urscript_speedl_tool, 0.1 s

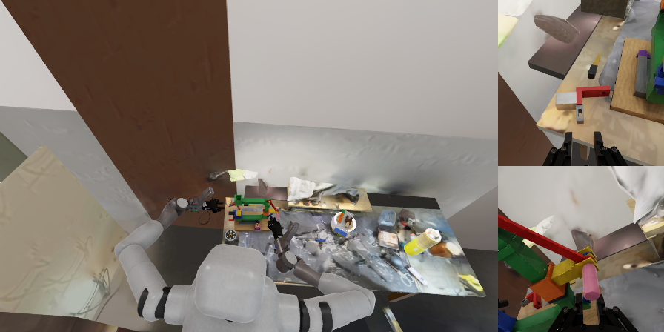R 156 1110 573, -16 22 96, 84 54 2, 16. L -136 1151 679, 80 51 31, 34 3 -94, 26. Camera 1193, 2 76 65, 100 -2 0

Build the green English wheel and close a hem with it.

speedl(in_tool([0.000, 0.000, 0.000, 0.00, 0.00, 0.00]), a=5) # right
rq_move(198) # right
speedl(in_tool([-0.004, -0.012, 0.029, 0.01, -0.01, -0.03]), a=5) # left
rq_move(159) # left
